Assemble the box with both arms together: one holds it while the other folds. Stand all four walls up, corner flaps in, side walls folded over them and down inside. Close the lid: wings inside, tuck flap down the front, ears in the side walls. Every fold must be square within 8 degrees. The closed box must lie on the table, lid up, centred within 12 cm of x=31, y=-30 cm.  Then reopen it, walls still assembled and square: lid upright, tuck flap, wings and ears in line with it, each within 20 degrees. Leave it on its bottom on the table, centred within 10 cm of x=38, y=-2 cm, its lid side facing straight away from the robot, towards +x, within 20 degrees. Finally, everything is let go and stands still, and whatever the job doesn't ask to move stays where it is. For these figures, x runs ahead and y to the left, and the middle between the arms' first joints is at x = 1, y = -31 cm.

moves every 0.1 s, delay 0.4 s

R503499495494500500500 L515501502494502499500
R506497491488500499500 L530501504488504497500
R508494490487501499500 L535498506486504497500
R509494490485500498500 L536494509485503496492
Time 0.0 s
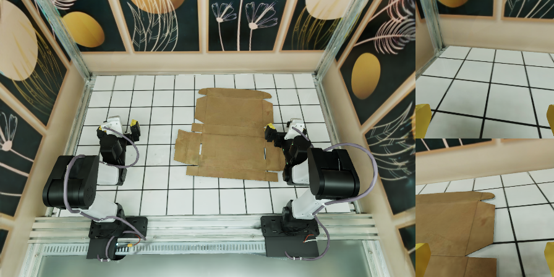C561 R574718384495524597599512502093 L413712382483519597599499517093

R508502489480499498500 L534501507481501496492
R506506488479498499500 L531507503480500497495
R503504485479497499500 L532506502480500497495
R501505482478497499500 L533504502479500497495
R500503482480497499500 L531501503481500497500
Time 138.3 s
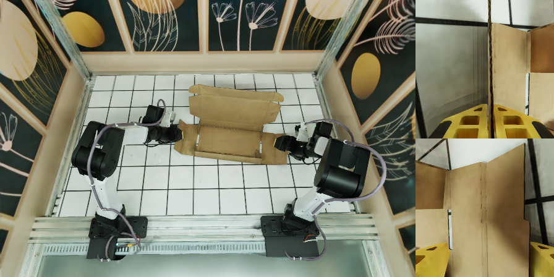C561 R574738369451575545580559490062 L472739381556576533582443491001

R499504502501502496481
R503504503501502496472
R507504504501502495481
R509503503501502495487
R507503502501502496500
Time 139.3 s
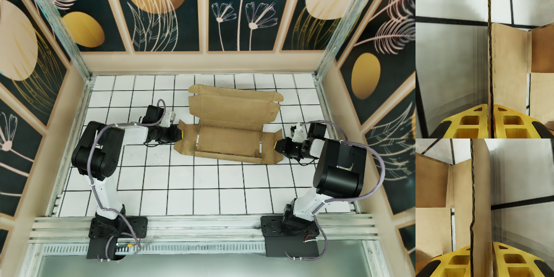C561 R571739369451575545580559490008 L472740381556576533582443491001

R504502501500501497493
R502501500
R502501500
R502501500
R502501500
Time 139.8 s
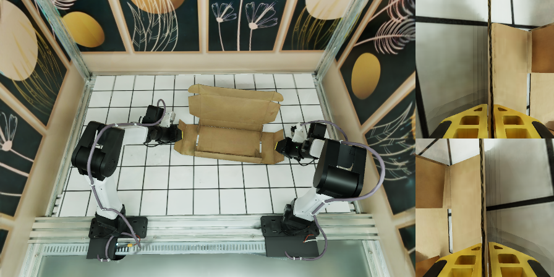C561 R572740369452575545581558490001 L472740381556576533582443492001

R502501500
hold
hold
hold
hold
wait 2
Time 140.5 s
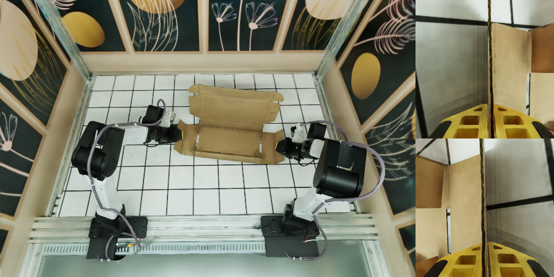C561 R572740368453576545582557489001 L472740381556576533582443492001

hold
hold
hold
hold
R500497502500500498500 L501497501501500502500
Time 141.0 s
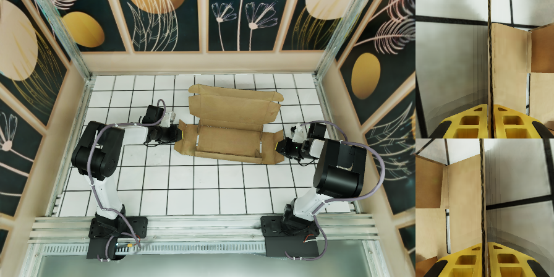C561 R572740368453576545582557489001 L472740381556576533582443492001

R500495503500499496500 L503495501501499504500
R499490503499500494500 L504491501501499507500
R498485503499500492500 L505486502502499510500
R495479503499500489500 L507480501502499513500
R491474504499500488500 L508476500503499515500
R487472504499500486500 L510472499503499517500
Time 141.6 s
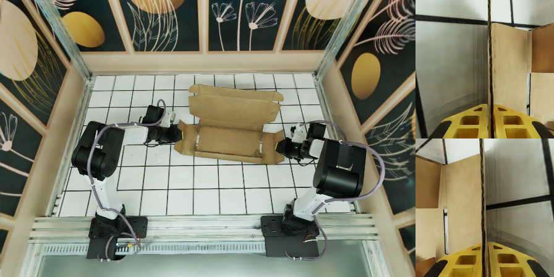C561 R572741368456578545584554489001 L472740381555577533583445492001

R486473504498500485500 L511472498504499519500
R484476503497500485500 L513474496503499519500
R482478502497500486500 L514477494502499518500
R481481501497500485500 L515480494502499519500
R483484500497501485500 L512485495502499520500
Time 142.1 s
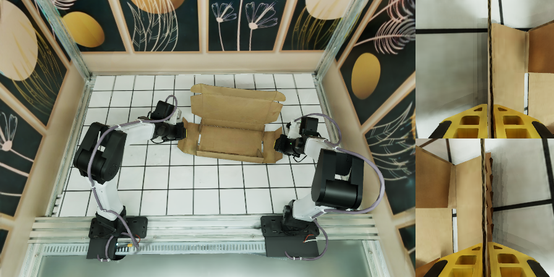C561 R570735369473586544593535488001 L475735382540585535592462490001

R490487498497501488500 L505493496502500518500
R494489498497502490500 L501500497501500517500
R496490498497501491500 L498502497501500516500
R494490499497501491500 L500500498502500515500
R496491500498501493500 L499501498502500512500
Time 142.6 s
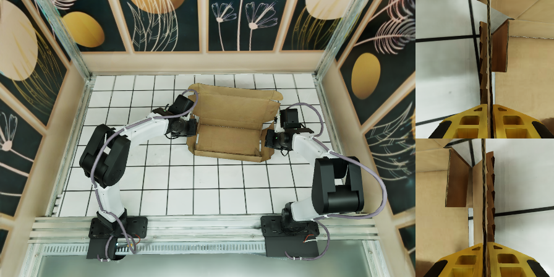C561 R562730371490590542598516489001 L484727381523590538597479489001

R496493500498501493500 L499501499501500512500
R495495501497501492500 L500500499501500513500
R495495502498501493500 L500500499501500512500
R496495502498500494500 L498500499502499510500
R498495501498500495500 L497500498501499509500
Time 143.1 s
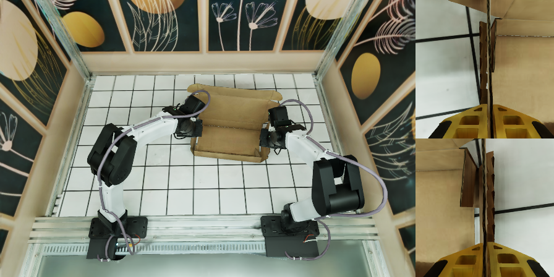C561 R560728370499591540599507488001 L486727380514591538599490489001

R499495501498500496500 L497500499501499508500
R499495502498500497500 L497500500501500507500
R499495502 L496501500501500507500
R499495502 L496501500501500506500
R500495501 L496500500501500506500
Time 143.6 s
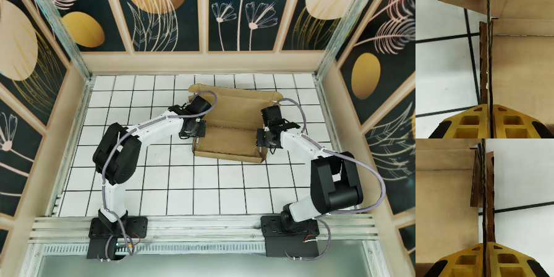C561 R558728370504592540599501488001 L488727380509592539599495489001

R500495501 L496501499501500506500
R500497501 L496501499501500505500
L497500499501500504500
R501501499
R502501498
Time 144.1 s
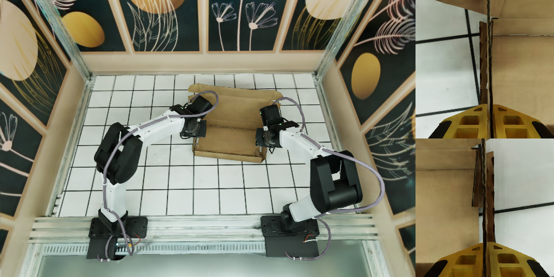C561 R558727371504592539599500489001 L487727380507592539599497489001

hold
hold
hold
hold
hold
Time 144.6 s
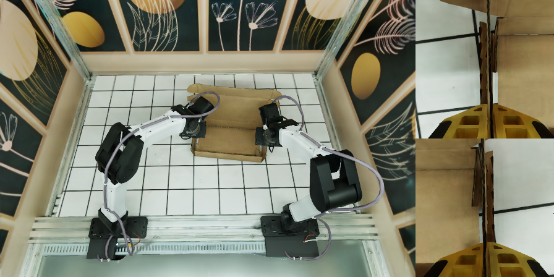C561 R558727371505592538599499489001 L486727380503592539599501490001

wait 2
R500500500500500500521
R500500500500500500521
R500500501501500501515
L499500502
L499500502
L499500502
R498499496501500501521 L499500502
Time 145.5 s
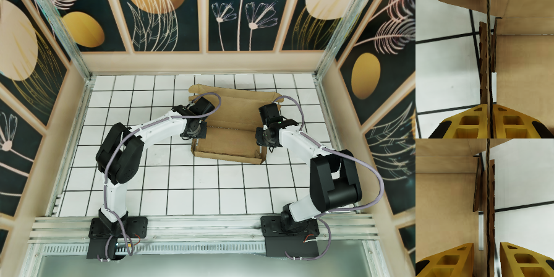C561 R558727371505592538599499489021 L487727379503592539599502487001

R498498492501500501521 L499500502
R496499487496500501519
R495500482492499501508
R493500477488499502512
R490499477486498503508
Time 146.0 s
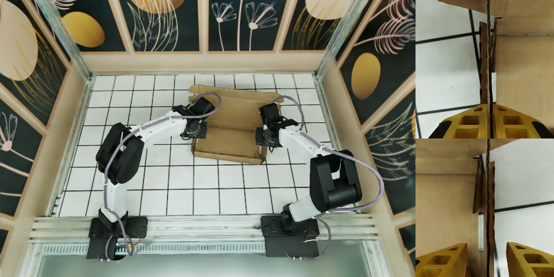C561 R558727371505592538599499488041 L487727379503592539599502487001

R488499478485498504512
R487502475483498504508
R490510477485498503500
R493514481489499503500
R495516486492499502500
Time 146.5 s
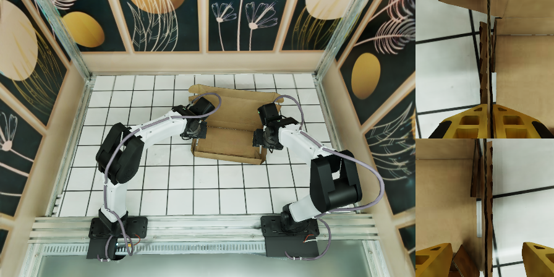C561 R557726366506596529599498488062 L487727379503592539599502487001

R495516488494499502500
R496517488494499502500
R496518488495499502500
R495519489495499502500
R495519491496499503500
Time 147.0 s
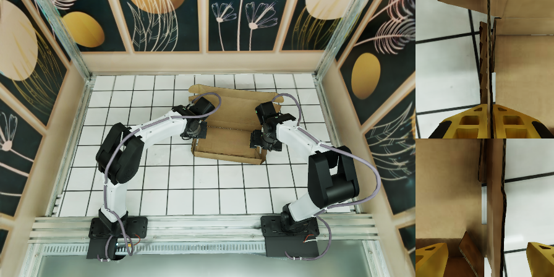C561 R556727364505597522599497488064 L487727379504592539599501488001

R495515492497499503500
R495512492497499503500
R495510492497499503500
R495509492497499503500
R495509491496499502500
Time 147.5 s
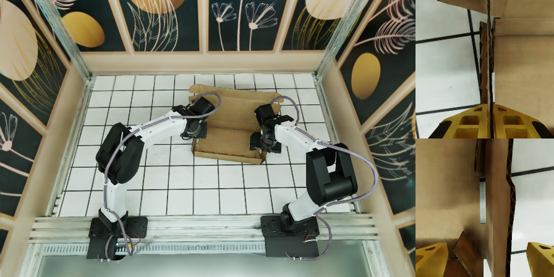C561 R556731363505598520599497488064 L487727380504592539599501488001

R496509491496499502500
R496508492497499502500
R497506494
R498503497
hold
